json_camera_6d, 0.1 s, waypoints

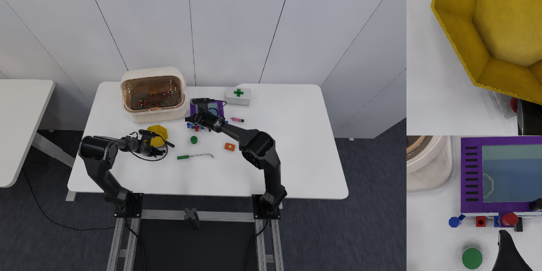R -1 -82 1073, -1 -5 100, 100 -5 1, 35. L -269 86 1135, 8 20 98, 97 20 -12, 0. Camera 1079, -2 -45 -89
{"right": {"position": [-0.001, -0.082, 1.073], "rotation": [-0.044, -0.998, -0.054, 0.999, -0.045, 0.012], "gripper": 0.035}, "left": {"position": [-0.269, 0.086, 1.135], "rotation": [0.222, -0.959, 0.177, 0.972, 0.203, -0.119], "gripper": 0.000}}

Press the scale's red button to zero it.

{"right": {"position": [-0.001, -0.082, 1.073], "rotation": [-0.042, -0.998, -0.047, 0.999, -0.043, 0.020], "gripper": 0.036}, "left": {"position": [-0.273, 0.096, 1.138], "rotation": [0.217, -0.958, 0.185, 0.973, 0.198, -0.117], "gripper": 0.001}}
